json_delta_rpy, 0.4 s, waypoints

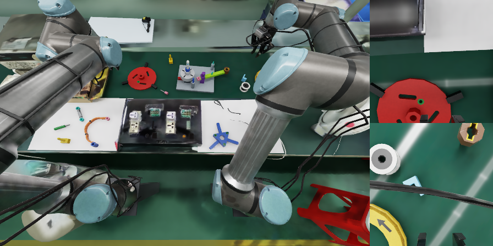R 769 -411 153, 0 0 -100, 81 58 0, 30. L 589 354 223, 22 -2 -97, 6 100 -1, 27. Camera 76 1 753, 38 0 -93, 1 -100 0

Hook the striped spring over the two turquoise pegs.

{"right": {"position": {"x": -0.1, "y": 0.0, "z": -0.2}, "rotation": {"roll": 0.0, "pitch": 0.1, "yaw": -0.1}}, "left": {"position": {"x": -73.0, "y": 195.8, "z": -108.1}, "rotation": {"roll": 0.0, "pitch": 0.6, "yaw": 22.6}, "grip": 0.32}}
